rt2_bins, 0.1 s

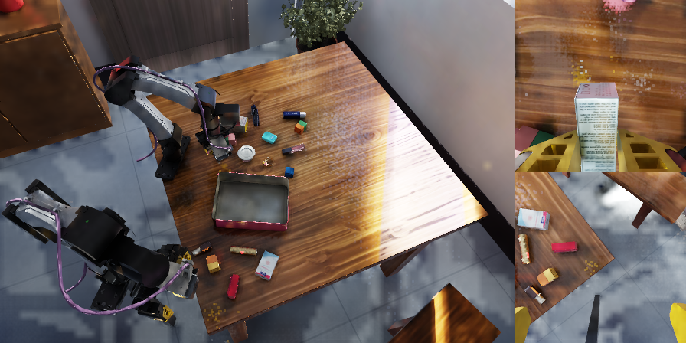R 273 -277 311, 46 0 -89, -1 -100 -1, 93. L 160 261 65, 3 -5 -100, -72 -69 2, 21. Camera 495 -430 1084, -14 53 -84, 97 24 -1

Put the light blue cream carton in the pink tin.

0 128 128 128 128 128 128 0 138 125 133 129 125 124 207
